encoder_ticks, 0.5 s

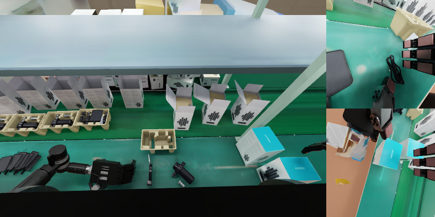R joints 12 8 -104 -84 81 -82 7, 235 -690 323, 26 85 -46, 77 -47 -44, 100, tips -34 87 164, 25 194 214, 20 220 190, 21 239 159. L joints 60 63 136 53 48 81 145, 323 240 25, -53 -38 -76, -59 81 2, 77, tips -25 -97 159, -9 -176 184, -16 -200 160, -15 -217 130. Torso joints 34. Base. Camera 114 -1 938, 61 -2 -79, -3 -100 1
2189,2143,864,1096,2973,1110,2130,100,-34,87,164,25,194,214,20,220,190,21,239,159,2733,2766,3592,2648,2589,2970,3699,77,-25,-97,159,-9,-176,184,-16,-200,160,-15,-217,130,34,0,0,2048

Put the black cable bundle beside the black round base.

2189,2143,864,1096,2973,1110,2130,100,-35,87,164,25,194,214,20,220,190,21,239,159,2730,2768,3594,2644,2590,2974,3698,42,-23,-98,157,-28,-142,157,-38,-161,133,-35,-181,107,34,0,0,2048
